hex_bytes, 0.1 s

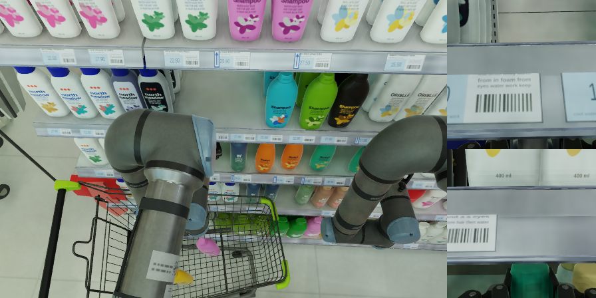R 472 836 535, 6 6 100, 100 0 -6, 37. L -88 832 575, 6 8 100, 100 0 -6, 41. Camera 749, -2 85 52, 100 2 0

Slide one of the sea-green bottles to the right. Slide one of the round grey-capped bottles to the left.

8008008008008008006617EC8027FD800800800EC3
